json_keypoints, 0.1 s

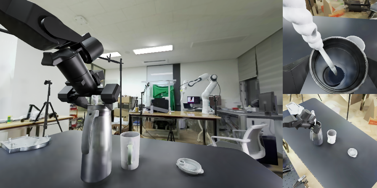R 392 14 244, 74 18 -65, 23 -97 -1, 79. Camera 108 -278 263, 91 41 8, 41 -91 1
{"arm": {"points": [304.1, -7.0, 322.0, 381.3, 62.3, 244.0, 403.6, -33.9, 243.1]}}

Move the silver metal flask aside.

{"arm": {"points": [308.1, 0.9, 322.9, 386.3, 63.6, 245.2, 406.4, -16.0, 244.5]}}
